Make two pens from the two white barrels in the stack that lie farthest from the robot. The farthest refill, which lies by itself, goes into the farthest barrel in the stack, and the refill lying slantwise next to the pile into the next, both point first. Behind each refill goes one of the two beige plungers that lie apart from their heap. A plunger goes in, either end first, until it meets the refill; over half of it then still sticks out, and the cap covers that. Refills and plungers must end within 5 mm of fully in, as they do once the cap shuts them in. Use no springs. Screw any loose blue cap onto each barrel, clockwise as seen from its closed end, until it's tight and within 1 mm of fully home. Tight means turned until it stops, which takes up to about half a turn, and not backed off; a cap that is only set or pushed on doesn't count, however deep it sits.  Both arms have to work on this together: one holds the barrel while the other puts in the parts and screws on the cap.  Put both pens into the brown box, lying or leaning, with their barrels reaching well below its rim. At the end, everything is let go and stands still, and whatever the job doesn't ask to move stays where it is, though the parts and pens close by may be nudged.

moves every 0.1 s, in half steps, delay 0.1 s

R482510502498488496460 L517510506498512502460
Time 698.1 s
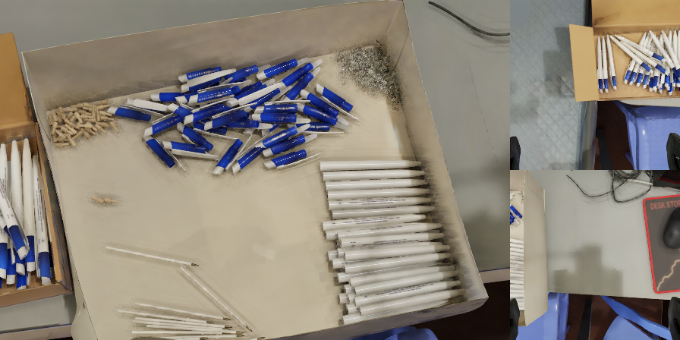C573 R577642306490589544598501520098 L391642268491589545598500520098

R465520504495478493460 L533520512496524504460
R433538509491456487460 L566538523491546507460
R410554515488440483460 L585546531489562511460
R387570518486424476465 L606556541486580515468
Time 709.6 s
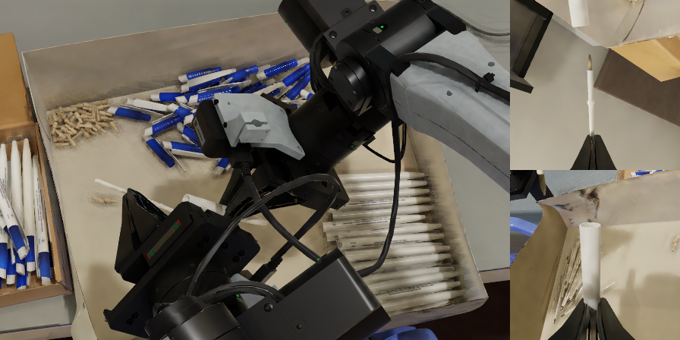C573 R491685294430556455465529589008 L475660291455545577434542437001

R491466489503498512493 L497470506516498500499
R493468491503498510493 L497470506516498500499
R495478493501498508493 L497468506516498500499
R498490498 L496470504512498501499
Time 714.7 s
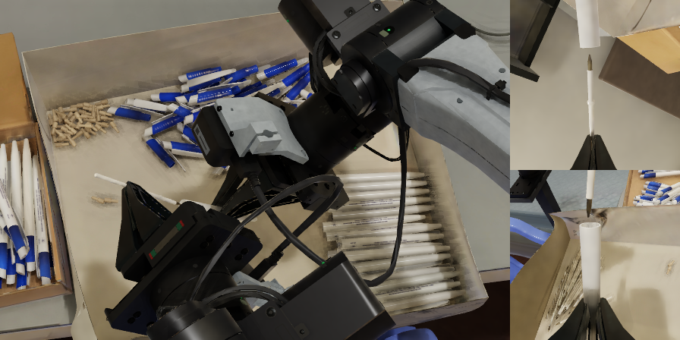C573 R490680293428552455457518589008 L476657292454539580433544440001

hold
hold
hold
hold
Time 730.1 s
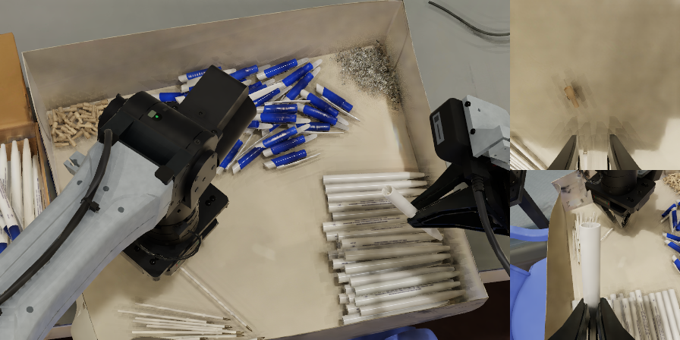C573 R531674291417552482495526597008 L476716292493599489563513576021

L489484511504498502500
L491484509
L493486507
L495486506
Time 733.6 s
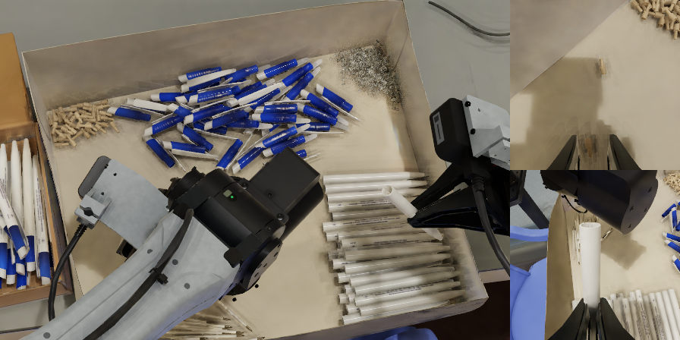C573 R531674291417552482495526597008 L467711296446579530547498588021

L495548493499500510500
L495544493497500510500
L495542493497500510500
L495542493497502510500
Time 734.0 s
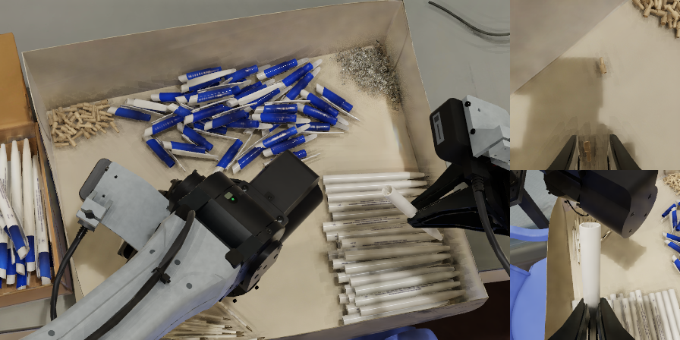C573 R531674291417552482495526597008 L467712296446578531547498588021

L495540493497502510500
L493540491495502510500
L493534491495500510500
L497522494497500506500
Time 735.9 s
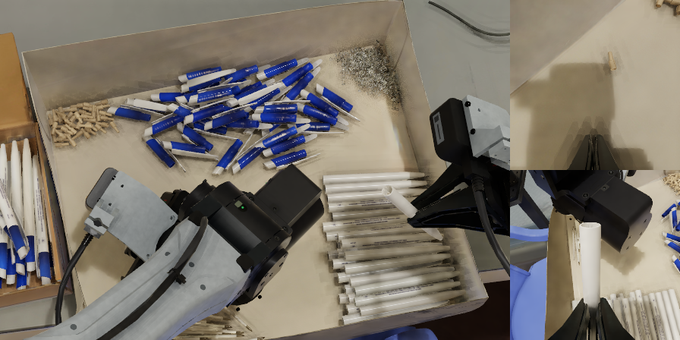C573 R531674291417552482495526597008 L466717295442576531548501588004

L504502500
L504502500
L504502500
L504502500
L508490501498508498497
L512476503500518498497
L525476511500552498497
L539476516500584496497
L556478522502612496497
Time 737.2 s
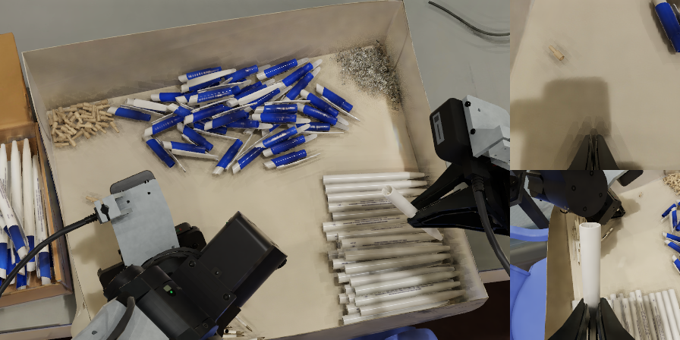C573 R531674291417552482495526597008 L470717295472578556592507538004

L586474541507618489497
L571476532509600491497
L558480520507588493497
L543488511507566495497
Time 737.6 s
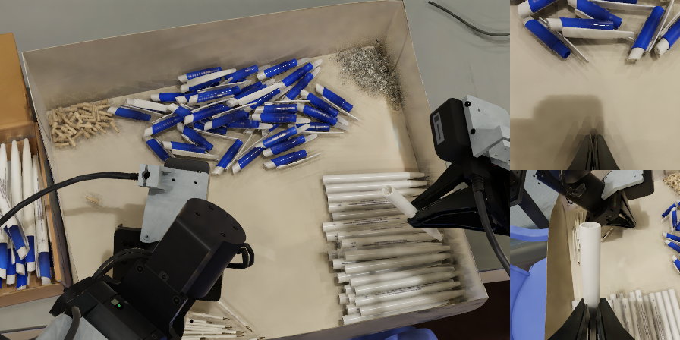C573 R531674291417552482495526597008 L480717300507579560599501486003

L530496505506548497497
L518498502506530499497
L510500501506518501497
L502500500504510500497
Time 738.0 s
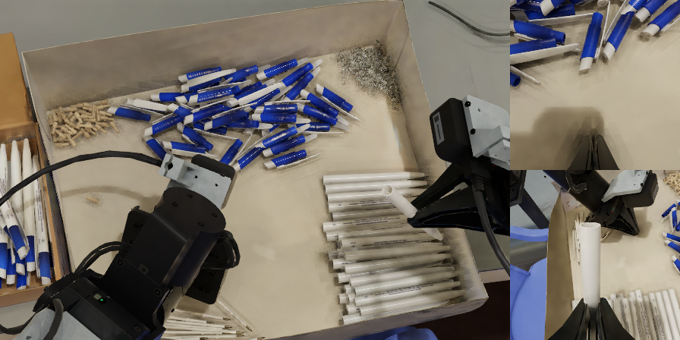C573 R531674291417552482495526597008 L485717301523578558593499464003

hold
L494500503
L494500503
L492500503
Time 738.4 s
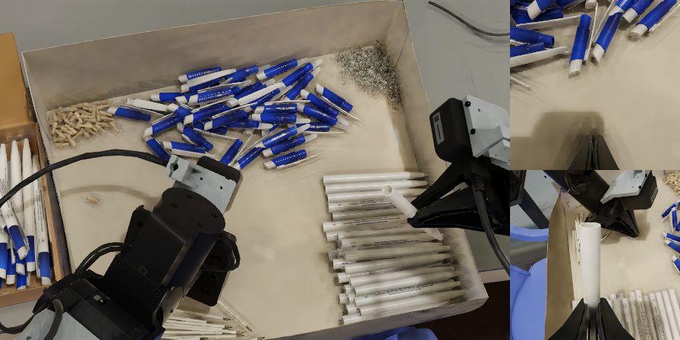C573 R531674291417552482495526597008 L486717300526578557592499461003

L492500503
L492500503
L492500501
L492500501
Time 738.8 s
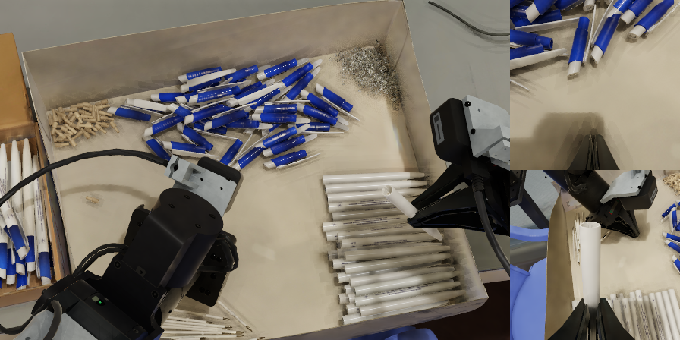C573 R531674291417552482495526597008 L486717301526577558592499460003

L492500501
L492500499
L494500499
L494500499
L494502499
L494500499
L494500497
L496502498500498502519
L496502498500498502519
L496500498500498502514
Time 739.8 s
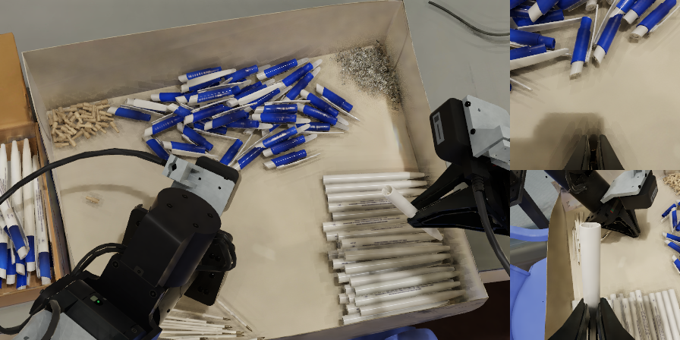C573 R531674291417552482495526597008 L485717301526577558592499460014

hold
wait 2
L498492498
L500484498
L500476498
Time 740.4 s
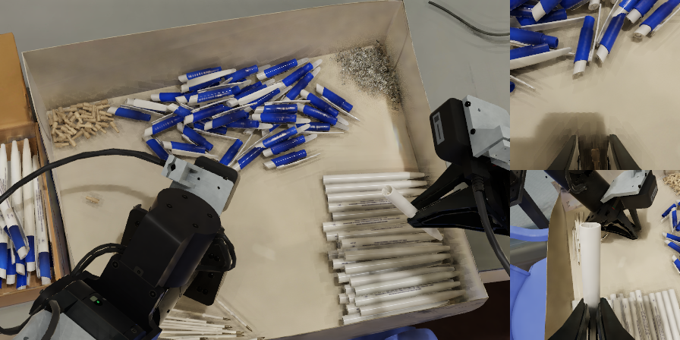C573 R531674291417552482495526597008 L485717301525577558592500461021

L504470500
L506470501490502501500
L510472503483502504500
L512472499465500510500
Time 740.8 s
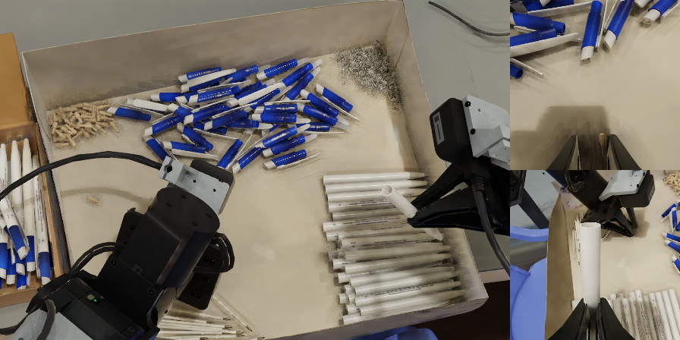C573 R531674291417552482495526597008 L482717299521581554592502461021

L516476498450502515500
L519482496440500516500
L510494481432500519500
L502504466433500521500
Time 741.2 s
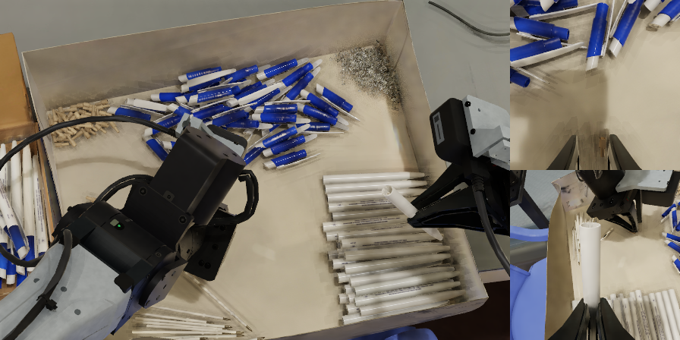C573 R531674291417552482495526597008 L483714301511593535592504462021

L498504458438500520500
L500500460450500513500
L504494466461500508500
L508490479476500501500
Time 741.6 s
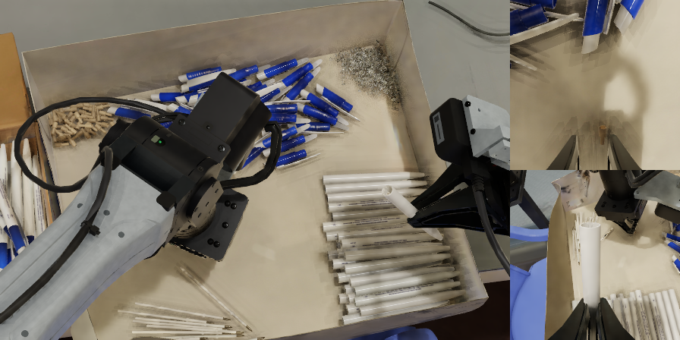C573 R531674291417552482495526597008 L482716298499600507592504461021

L513488489488500497500
L518488498497500494500
L523488506501500492500
L527490511503500490500
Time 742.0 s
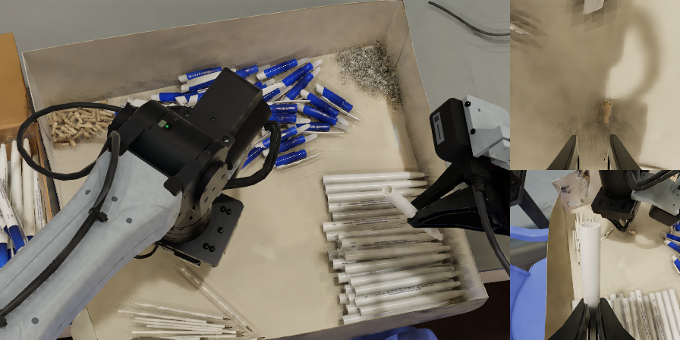C573 R531674291417552482495526597008 L480716295494600498592504461021

L529490515505500488500
L527492513505500490500
L519496510505500492500
L515498508505500494500
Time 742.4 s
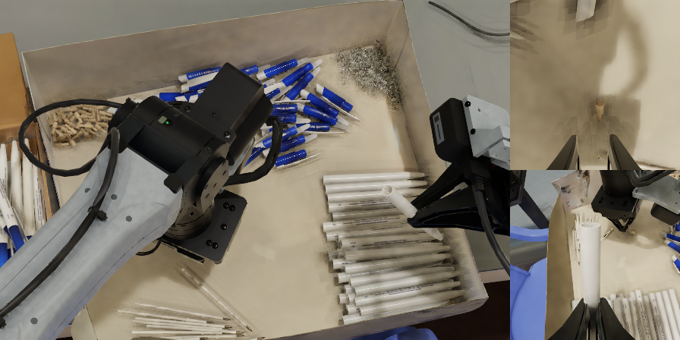C573 R531674291417552482495526597008 L482714296497600498592502461021

L510500505
L506500503
hold
hold
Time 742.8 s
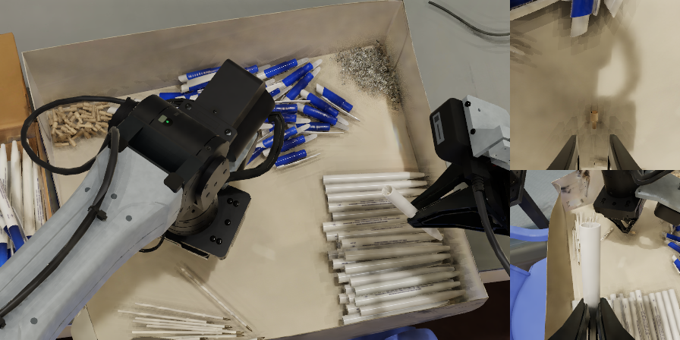C573 R531674291417552482495526597008 L483714297499600500592501461021

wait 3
L498506496498504502500
L497510492498508502500
L497516494498508502500
L497520494498508502500
L499518494500506500500
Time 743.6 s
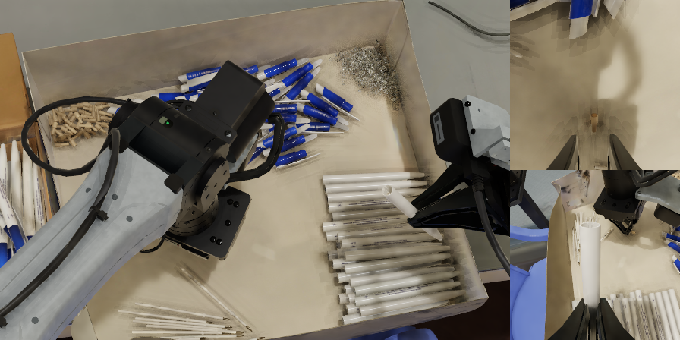C573 R531674291417552482495526597008 L482715297499600500592501461021

L498518496
L498516496
L502508498
L502506498
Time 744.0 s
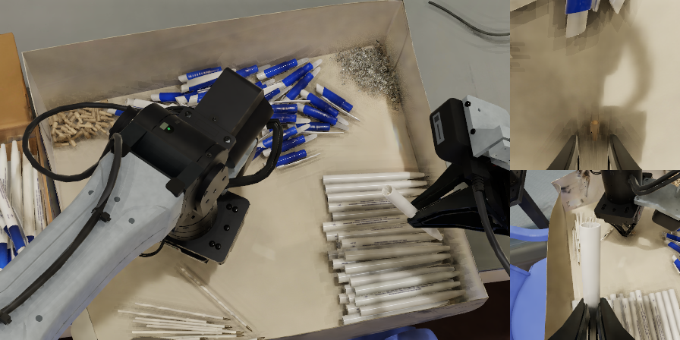C573 R531674291417552482495526597008 L482718296499600500592500461021

L498506496
L499504494
L499504494
L499502494
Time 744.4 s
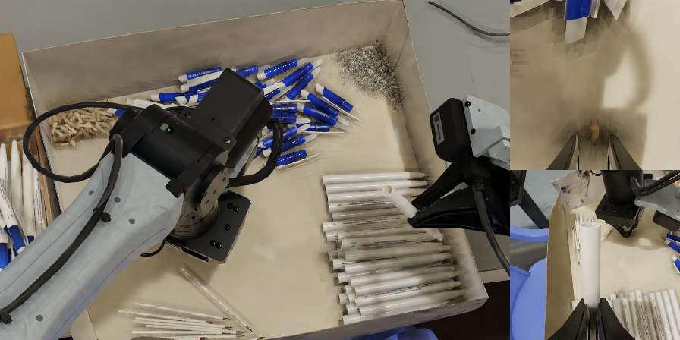C573 R531674291417552482495526597008 L482718297500600500592500460021

L499502494
L499502494
L499502494
L499502494
L498502496
L497502492
L497500490
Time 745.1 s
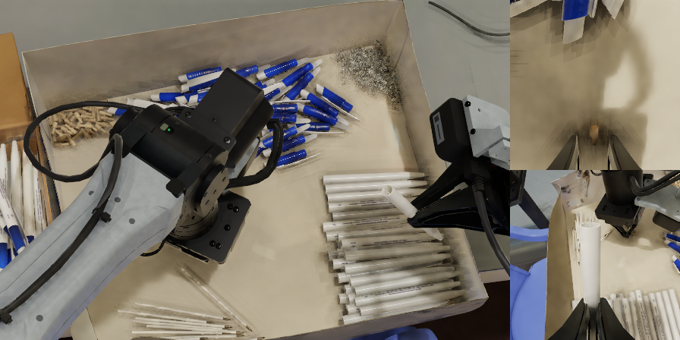C573 R531674291417552482495526597008 L482718297500600500591500459021

L497502490
L497502490
L495502489
L497502490
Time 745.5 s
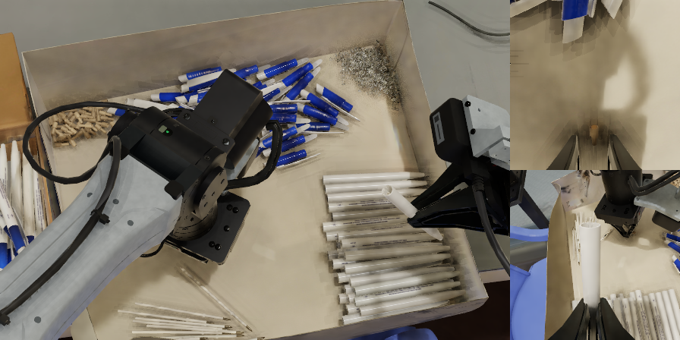C573 R531674291417552482495526597008 L482718297500600501591500459021

L495502489
L495502489
L497502490
L497502490
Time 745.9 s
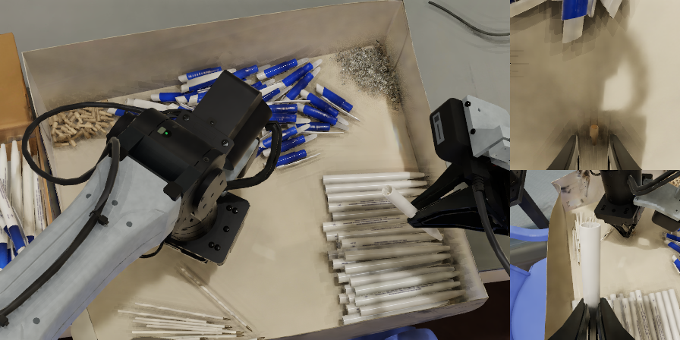C573 R531674291417552482495526597008 L482718297500600501591500459021

L495502489
L497502492
L497498492
L497494492
L497496492
L497498494
L498500498
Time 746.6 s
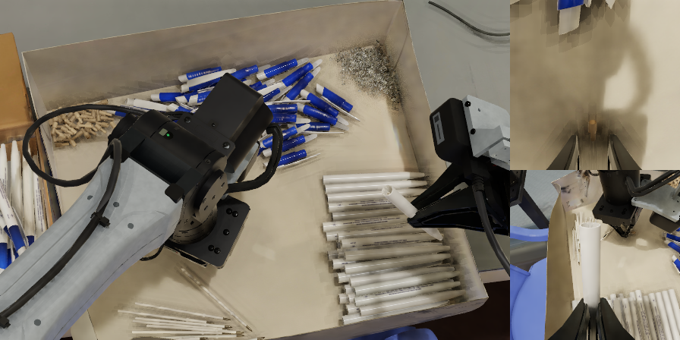C573 R531674291417552482495526597008 L482718296500600501591501459021

L498502498
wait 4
L498502500498500502478
L500502500498500502478
L500484502498500500494
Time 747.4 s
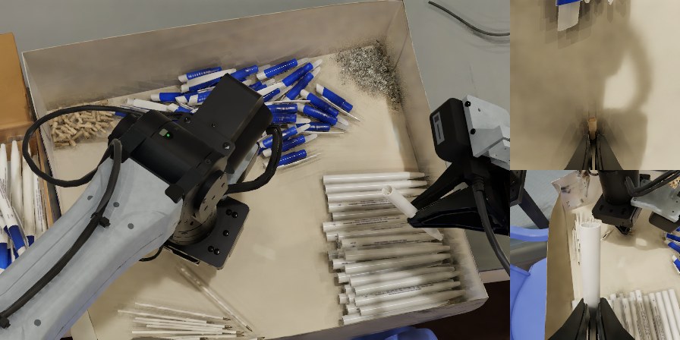C573 R531674291417552482495526597008 L482718295499600499591500458001

L501466508
L501432508506506503500
L503402514512512505500
L496400518522536516500
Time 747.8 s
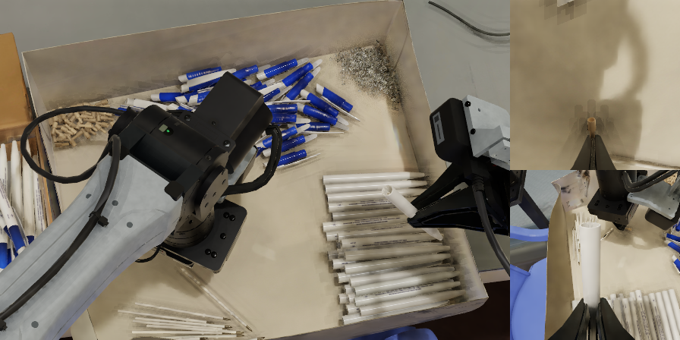C573 R531674291417552482495526597008 L481715293497600496591501457001

L488406519533558528500
L480410518538574540500
L475404524541580547500
L475398532543582551500
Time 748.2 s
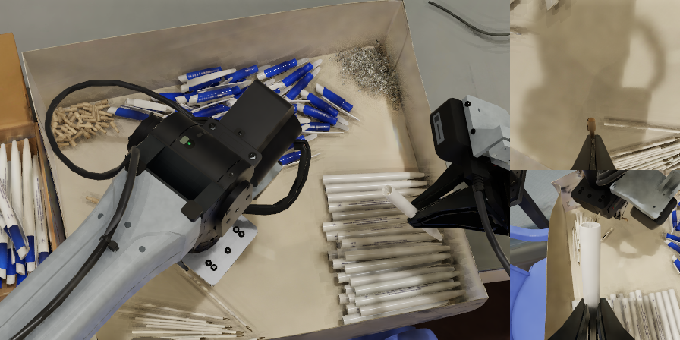C573 R531674291417552482495526597008 L481705293482598511570520432001

L470394535543582555500
L474386535540580559500
L480378538542578561500
L484370537541574565500
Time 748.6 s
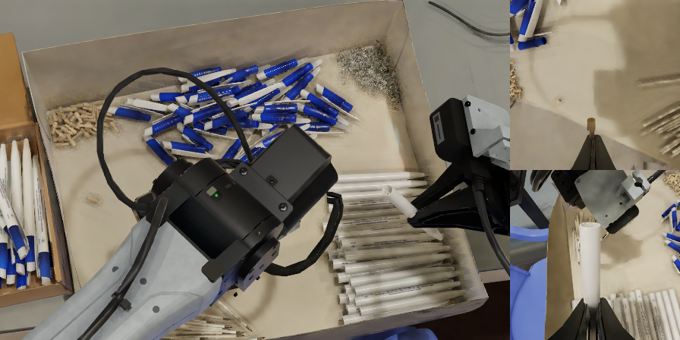C573 R531674291417552482495526597008 L478696293467589530533541415001

L485364531539572568500
L489358527539564570500
L490356523537560570500
R482504500500496500493 L492358517537550568500
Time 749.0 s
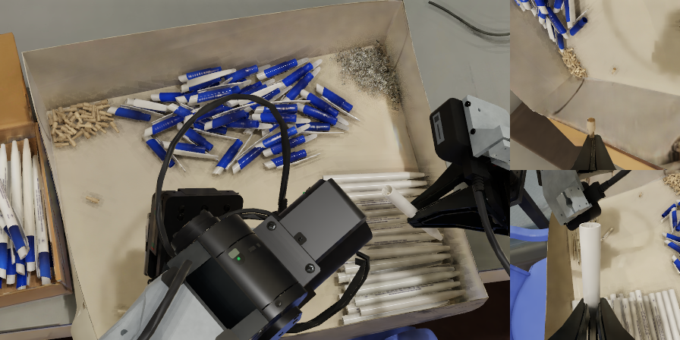C573 R531674291417552482495526597008 L477683293456572554483553417001

R464506502500492500493 L491362511536544564500
R429512505500484500493 L495372510532534558500
R403516508500476500493 L497380506531528551500
R384522516498474500493 L503408508527516533500
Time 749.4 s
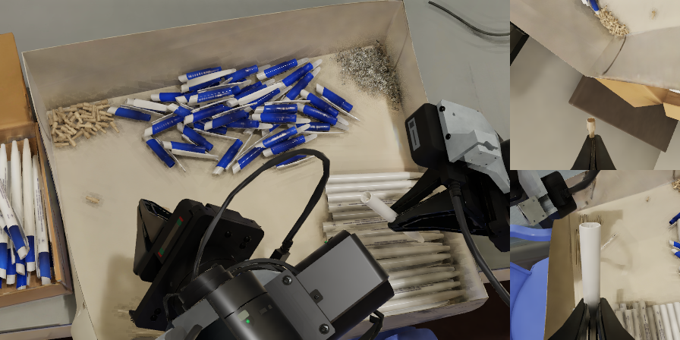C573 R524675290418552477488525596008 L477670292452551571446547430001

R377524519498474500493 L505434509524508519500
R383524518500476500493 L505452511521502506500
R392522517500478500493 L505460511518500502500
R408520514500482500493 L507468511516500498500
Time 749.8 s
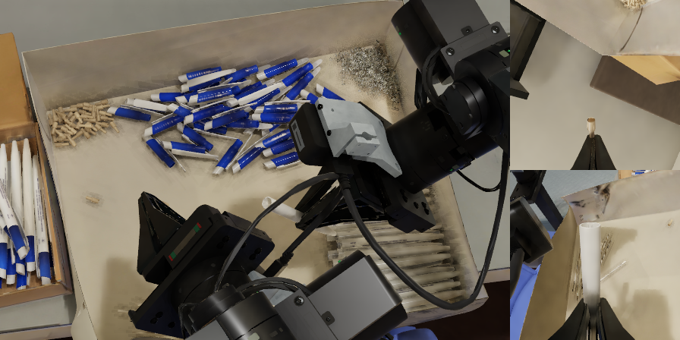C573 R505678291423552463472525593008 L477665292451541577436542436001

R420518514500486500493 L509472511516500498500
R441518508498488498493 L513478509516500498500
R453516505498490498493 L517484510516500500500
R472516503496494498493 L517490510514500499500
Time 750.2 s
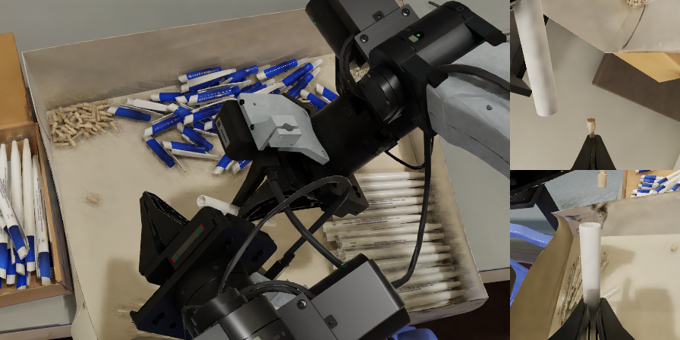C573 R493679293426552457464524590008 L478665292451540577435542437001

R486516501 L517492512514500499500
R494514497 L513486511515498495500
R494512499 L511480513517498496500
R494512499 L509478513517498494500
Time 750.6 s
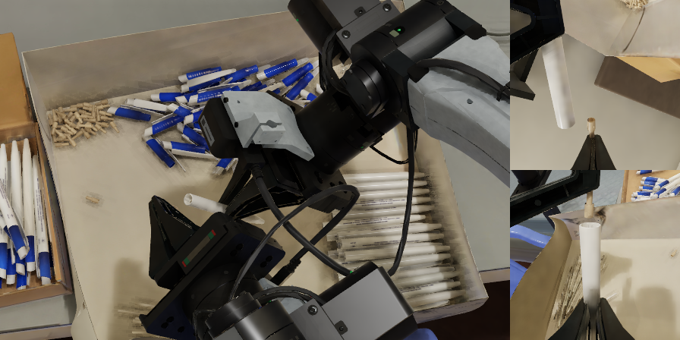C573 R492679293427552456463524590008 L479667292451539578433540437001

R492512499 L509478513517498494500
R494512499 L509478513515498494500
R496508498 L507478513515498494500
L507480511513498493500
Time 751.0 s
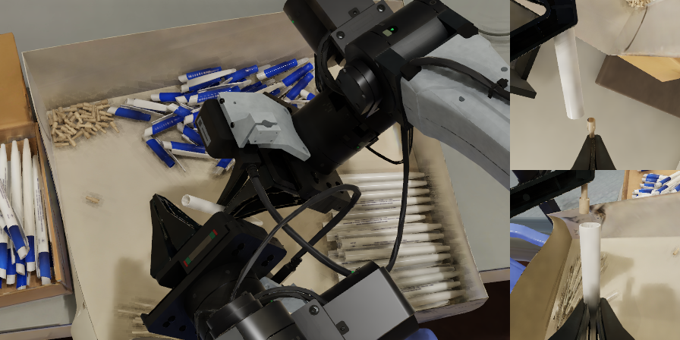C573 R491681293428552454462526589008 L480666292451538578433542438001

L507484509511498495500
L505488507507498495500
L504492504
hold
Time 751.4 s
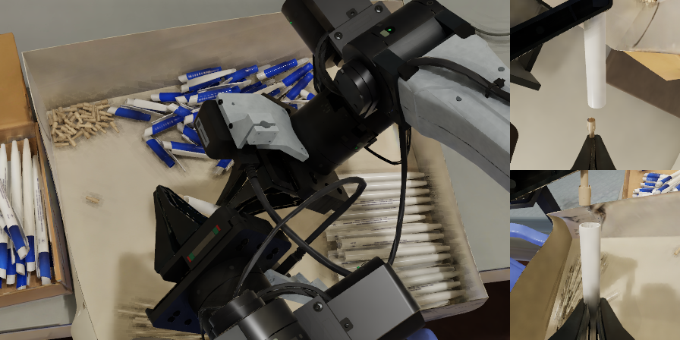C573 R491681293428552454462526589008 L480664293451535580435546440001

hold
hold
hold
R500500500500502500493 L498502498493506513500
R500500500498502498493 L498502498485510525500
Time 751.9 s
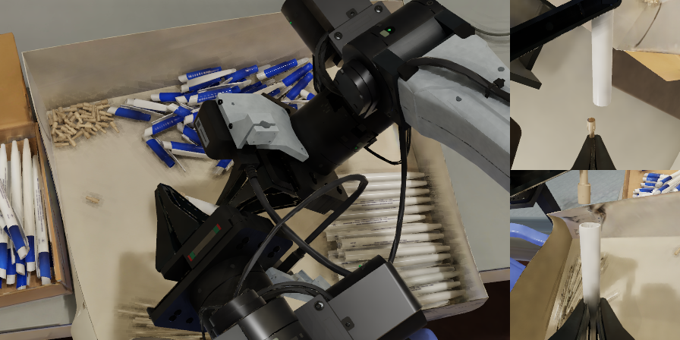C573 R491681293428552454463526589008 L481664293451535580435546440001

L498506500485510525500
L498510500488506519500
L500514500491504513500
L500518500493502511500
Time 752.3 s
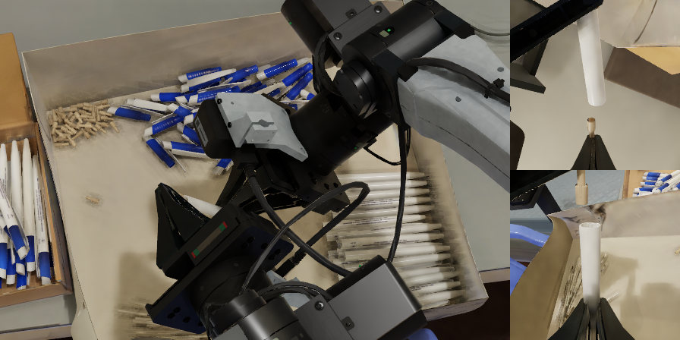C573 R491681293428552454463527589008 L481664293451535580430539440001

L500518500493502509500
L500516500493502507500
L498510500495502508500
L498506500495502506500
